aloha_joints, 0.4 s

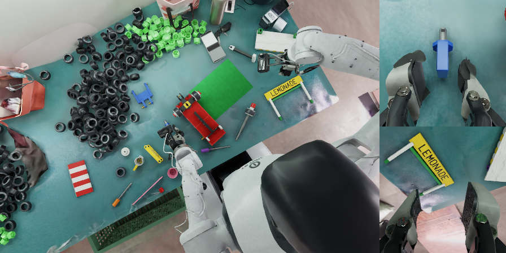R joints 49 -28 -53 -108 3 -22 70, 370 -338 259, 0 0 -100, 87 -50 0, 50. L joints 103 -83 -73 -100 83 20 -27, 377 202 24, 76 5 -65, 6 -100 0, 36. Camera 296 130 1265, 4 -2 -100, -48 -88 0
[1.802, -1.442, -1.268, -1.752, 1.454, 0.354, -0.472, 0.30, 0.864, -0.487, -0.925, -1.880, 0.056, -0.383, 1.230, 0.41]

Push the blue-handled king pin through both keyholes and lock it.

[1.783, -1.448, -1.269, -1.725, 1.450, 0.350, -0.465, 0.29, 0.864, -0.487, -0.925, -1.880, 0.056, -0.383, 1.230, 0.42]
